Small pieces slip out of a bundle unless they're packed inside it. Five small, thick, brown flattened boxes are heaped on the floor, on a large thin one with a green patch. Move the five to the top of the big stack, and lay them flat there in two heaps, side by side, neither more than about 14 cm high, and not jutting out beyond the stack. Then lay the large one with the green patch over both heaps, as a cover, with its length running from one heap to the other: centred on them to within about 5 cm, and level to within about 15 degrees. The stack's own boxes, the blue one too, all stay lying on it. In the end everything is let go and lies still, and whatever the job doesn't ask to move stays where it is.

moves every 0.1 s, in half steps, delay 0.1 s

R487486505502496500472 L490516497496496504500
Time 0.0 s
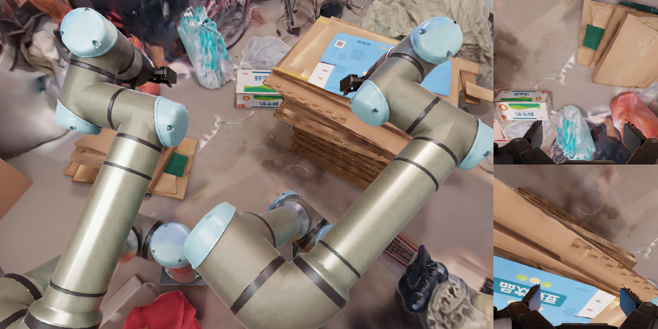C561 R578646388500589546400499502088 L437642390502586551400501502088

R477474508506494499472 L482532496493494509500
R448444515512486499474 L461568488484486521500
R432426518516480498492 L447588485479482528500
R402396515522472498500 L418616472472476546500
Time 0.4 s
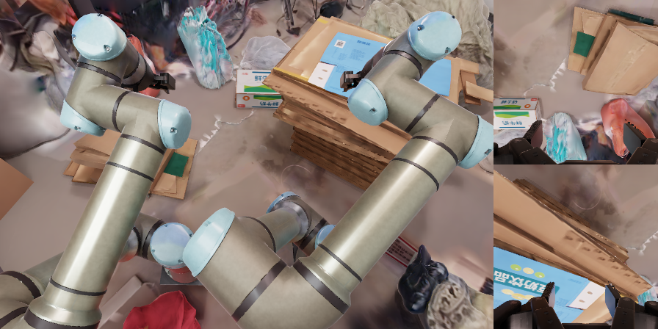C561 R572640389498587550400500496060 L433649389492589546400493497088

R389384510526470498500 L401626464470474557500
R375374500528466499500 L377620458473476578500
R374376492526466498500 L365604457475482590500
R374378478526466498500 L368566477486498605500
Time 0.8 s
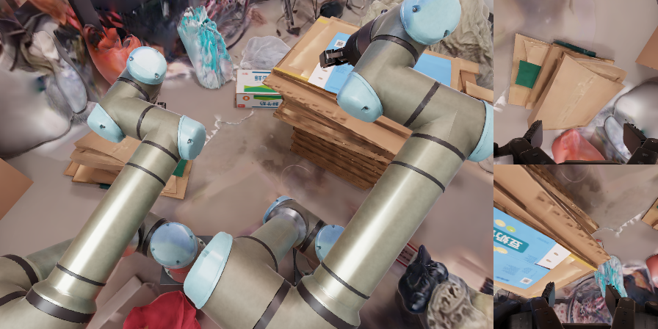C561 R552620391488578562403503477060 L414671382451583526413453486088

R374380468526468500500 L380538495491510612500
R376384456526468500500 L411496530502528607500
R374386448526466500500 L433476548504538601500
R378390434524466500500 L464464565506550585500
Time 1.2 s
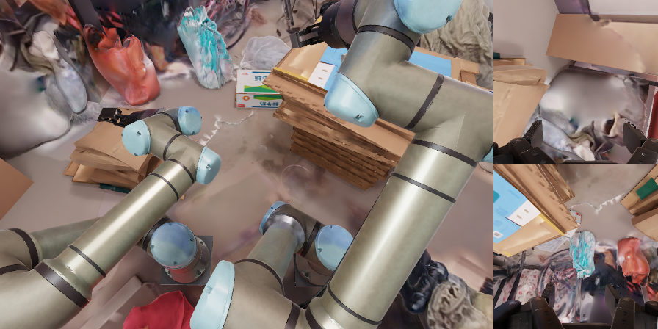C561 R529598385474567570409508459060 L393676383411534529462408493088

R380392426524466502500 L479468568505552577500
R386396415524466502500 L494480564500554560500
R388398409524466502500 L498492560497552550500
R395402398524468502500 L494510546491550535500
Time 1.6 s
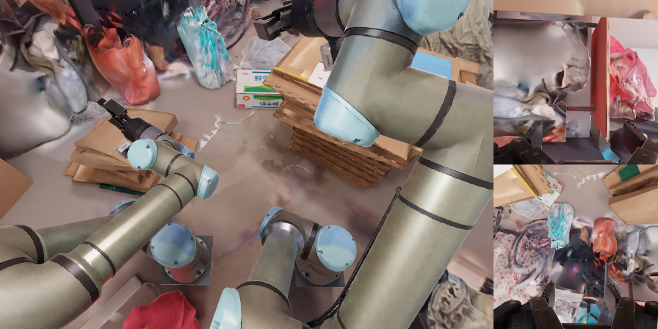C561 R508578371458555572420515442060 L389671395420492559507400496088

R398404390522468502500 L485518533489544529500
R407410381522468502500 L465528511488536517500
R409412375522466502500 L452530497487530511500
R418418368522468504500 L440540480481524506500
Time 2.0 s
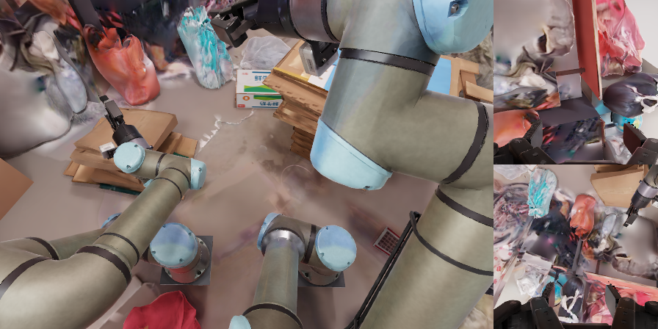C561 R489561351443544569433523429060 L385674400441485579522403498088

R423420362522468504500 L440548476476524504500
R438434374520472504500 L441572470468522499500
R450444387518474504500 L441586466460522494500
R468462419512482503500 L443610460451524489500
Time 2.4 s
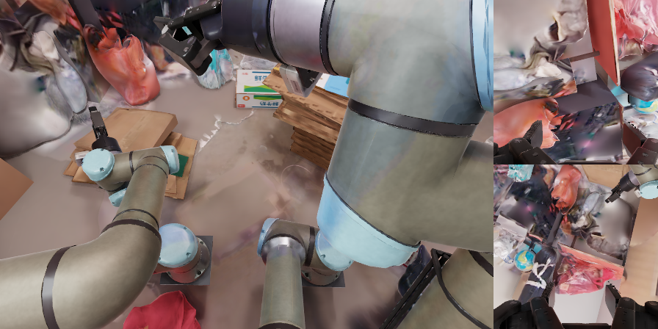C561 R476548327429534562447532421060 L375685395454498589524404511088

R478472438508488501500 L444622457447526485500
R491488471504494500500 L448638451442534478500
R495494485 L451644445442538474500
L451630441453542469500
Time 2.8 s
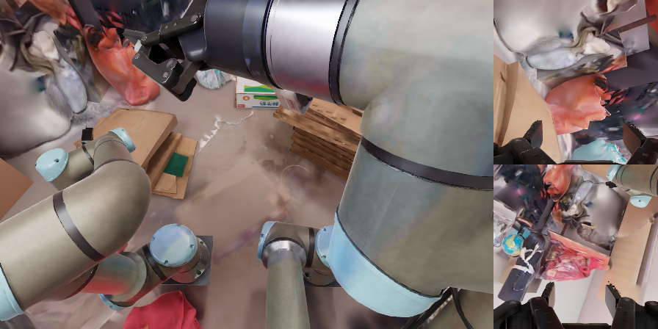C561 R473543317424531558453535419060 L365708387473534590520410539088

L456614440463542466500
L457576444483536466500
L461552446495530467500
L468524459504518474500
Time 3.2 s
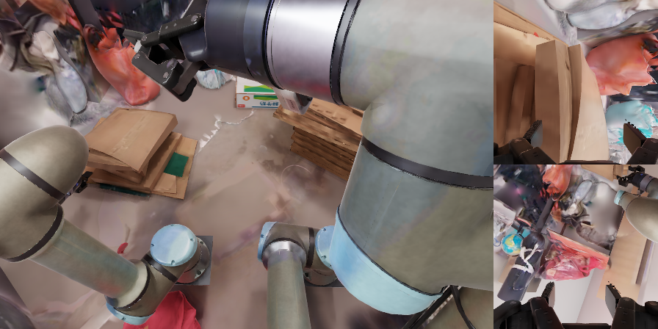C561 R472543317424531558453535419060 L357726377505554584514416553088

L475514469506510482500
L487504487505504492500
L495504493
hold
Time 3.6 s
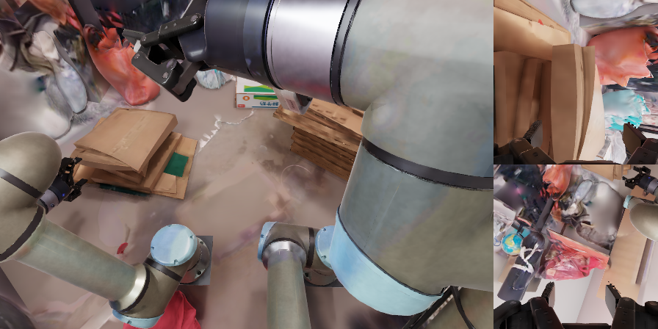C561 R472543317424531558453535419060 L353729372516550585509414550088

hold
hold
L502510504504500498500
L503520510508498497500
L506544525520498496500
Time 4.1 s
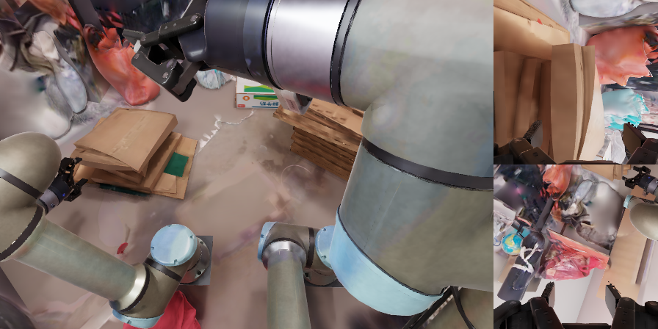C561 R472543317424531558453535419060 L353730372516549586508413548088

L507560535529500495500
L512558547531500495500
L511546551527500494500
L513528557518500496500
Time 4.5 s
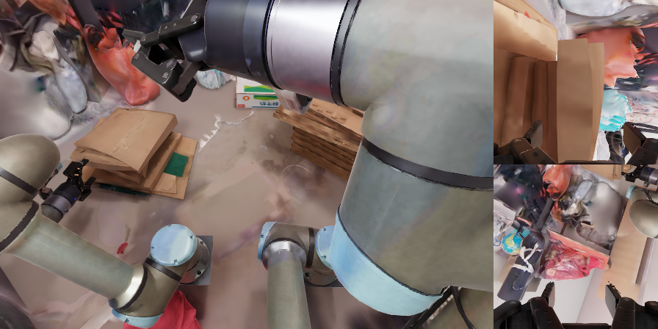C561 R472543317424531558453535419060 L354739379516534593506406533088

L512522559515500495500
L514514562512500497500
L512514561512500497500
L509510551510500499500
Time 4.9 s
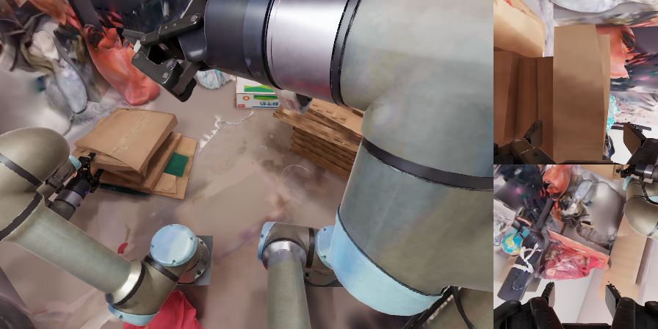C561 R472543317424531558453535419060 L356743390517524596503403523088

L506508539506500499500
L504504520502500500460
L501502510500500500460
L500500502500500500460
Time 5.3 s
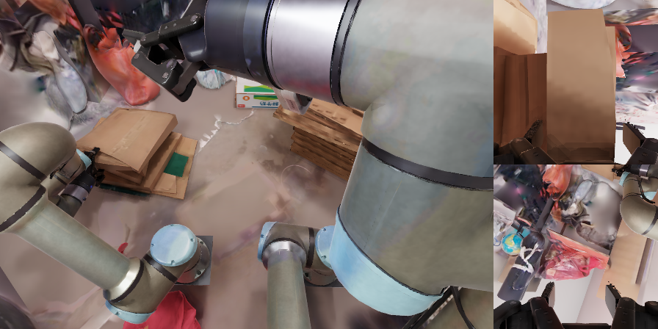C561 R472543317424531558453535419060 L357744396517520596503402520079

L500500502500500500460
L500500502500500500460
L500500502500500500460
L500500500500500500460
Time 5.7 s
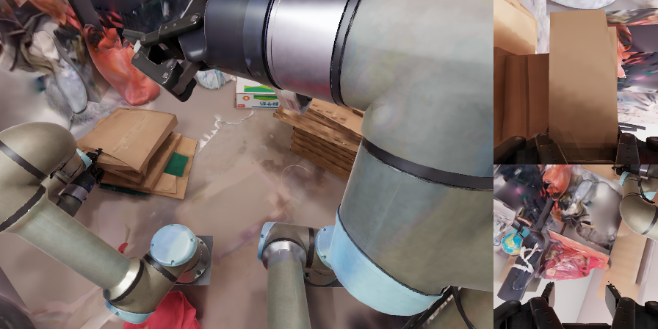C561 R472543317424531558453535419060 L357744396517520596503402520055

L500488500500500500460
L500476500
L500444500
L500422500
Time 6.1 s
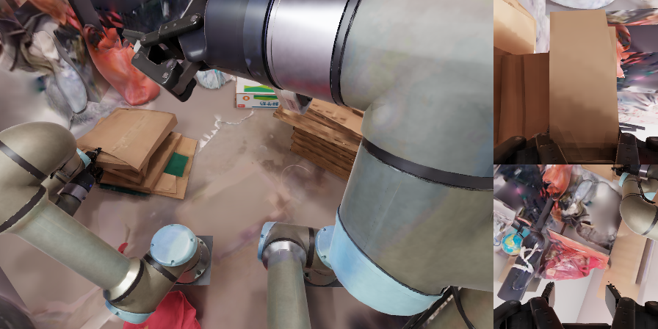C561 R472543317424531558453535419060 L357742396517520596503402520055

L518400504
L533396507502502500490
L573394515504504498490
L597396519504504498490
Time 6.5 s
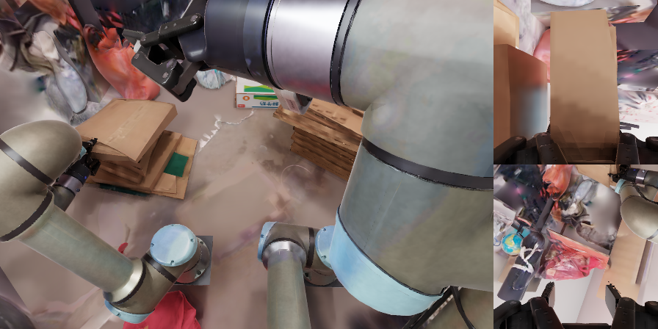C561 R472543317424531558453535419060 L362725397518520596503402520055

L618394523504504496490
L618394523
L620396523504504496490
L623396522504504498490
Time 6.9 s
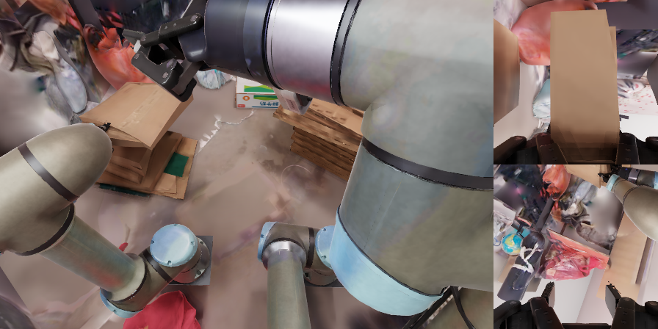C561 R472543317424531558453535419060 L382706401520517596501402517055

L623396522504506498490
L623394522504504498490
L624398522504504496490
L626400522504504496490
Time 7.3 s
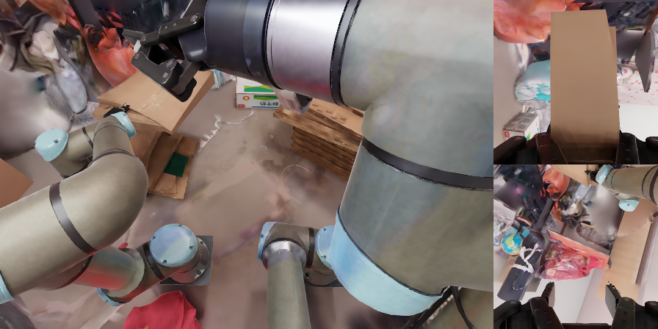C561 R472543317424531558453535419060 L405687405523515596500401515055

L629406520504504498490
L633410521504504498490
L637420519502504498490
L641424519502506496490
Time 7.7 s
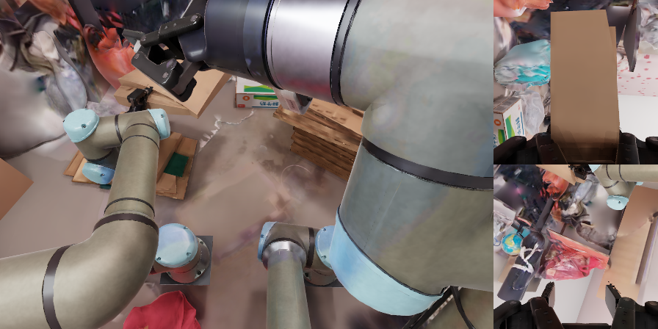C561 R472543317424531558453535419060 L429670409526512596499401513055

L641430517502504498490
L641436515504504498490
L645446516
L649452516502504498490
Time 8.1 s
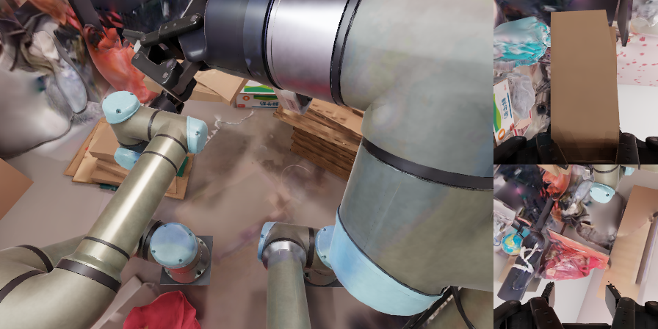C561 R472543317424531558453535419060 L455658413529511595499401512055

L653460515502506498490
L655464513502506498490
L657474513
L659480513500504498490
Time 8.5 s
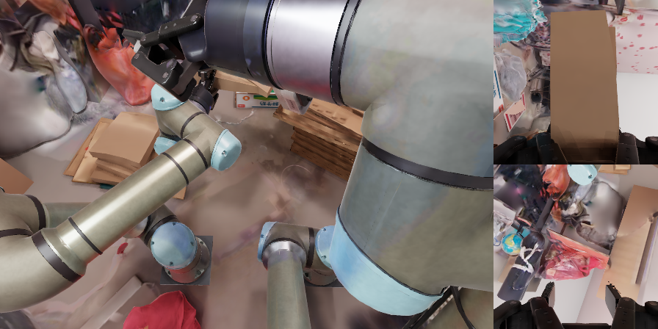C561 R472543317424531558453535419060 L483651415532509594498401510054

L658488511
L660490511500504498490
L660492509500504500490
L660494511
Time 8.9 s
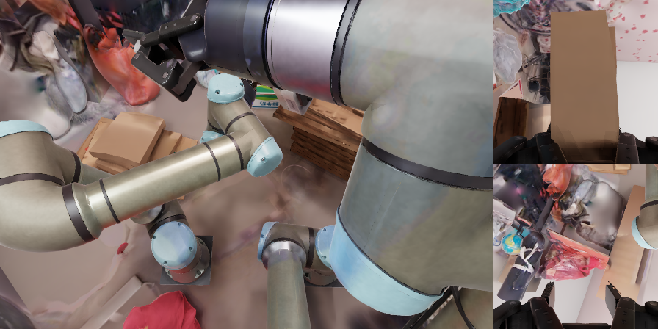C561 R472543317424531558453535419060 L512649418534509594498401511054

L660494511500504500490
L660494511
L660494511500504500490
L660494509
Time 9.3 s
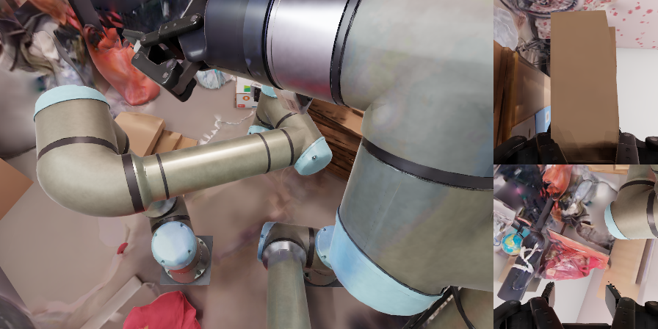C561 R472543317424531558453535419060 L542648420536510593499401511054

L660494511500504500490
L660494511500504498490
L656496511500504500490
L654496509500504500490
